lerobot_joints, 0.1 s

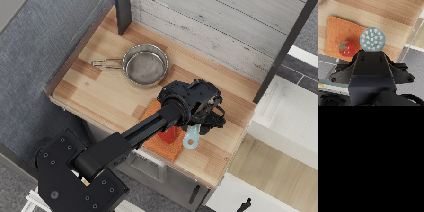R joints -14 2 31 2 56 -33, 260 -64 80, 0 -1 -100, 30 -95 1, 22. Camera 3 -136 863, 31 18 -93, 51 -86 0
{"j1.pos": -13.8, "j2.pos": 2.3, "j3.pos": 31.5, "j4.pos": 2.1, "j5.pos": 55.6, "j6.pos": -32.6, "grip.pos": 42}

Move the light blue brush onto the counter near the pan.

{"j1.pos": -7.4, "j2.pos": -0.3, "j3.pos": 32.8, "j4.pos": 2.1, "j5.pos": 57.1, "j6.pos": -36.7, "grip.pos": 0}
